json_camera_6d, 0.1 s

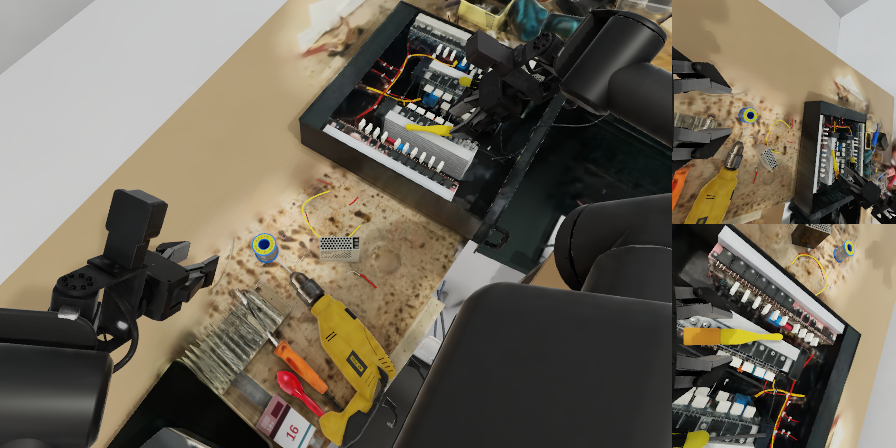R 237 -198 866, -54 30 78, 11 -90 42, 44. L -196 49 629, 29 -23 93, 90 39 -18, 41. Camera 819, 0 -43 -91
{"right": {"position": [0.237, -0.198, 0.866], "rotation": [-0.832, -0.315, -0.457, 0.110, -0.901, 0.421], "gripper": 0.044}, "left": {"position": [-0.196, 0.049, 0.629], "rotation": [0.323, -0.891, -0.318, 0.902, 0.392, -0.183], "gripper": 0.041}}

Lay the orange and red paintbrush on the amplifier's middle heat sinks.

{"right": {"position": [0.246, -0.214, 0.830], "rotation": [-0.832, -0.314, -0.458, 0.109, -0.901, 0.420], "gripper": 0.045}, "left": {"position": [-0.197, 0.049, 0.629], "rotation": [0.324, -0.891, -0.318, 0.901, 0.393, -0.184], "gripper": 0.042}}
